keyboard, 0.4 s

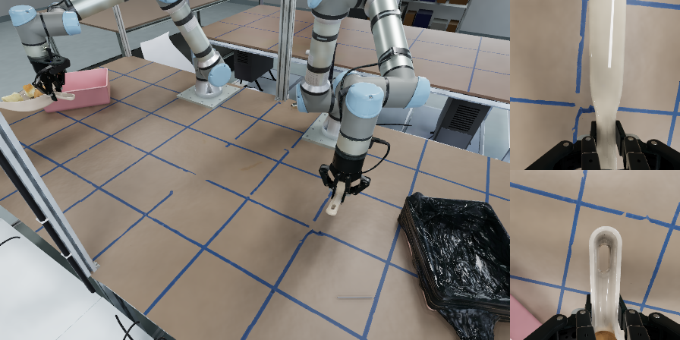R -795 564 1103, -9 99 7, -31 4 -95, 30. L 239 609 592, 0 100 1, 90 0 -44, 26. Camera 763, 0 65 76, 100 0 0

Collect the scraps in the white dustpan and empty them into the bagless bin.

R> a40 r7 w96 e20 j2 x30 L> x26
